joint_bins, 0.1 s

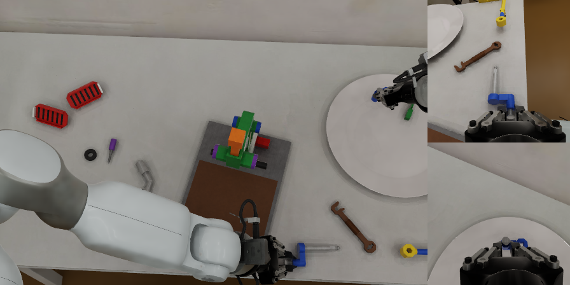R joints 18 52 -87 41 83 -25 -28, 730 -328 76, 44 26 -86, 52 -85 1, 16. L joints -13 -75 98 -93 -68 15 -12, 345 -149 16, 16 -61 -78, -99 -11 -11, 16. Camera 113 -1 1092, 42 3 -91, 8 -100 0

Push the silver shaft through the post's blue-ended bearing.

128 128 128 128 128 128 128 0 127 129 127 126 128 129 128 0
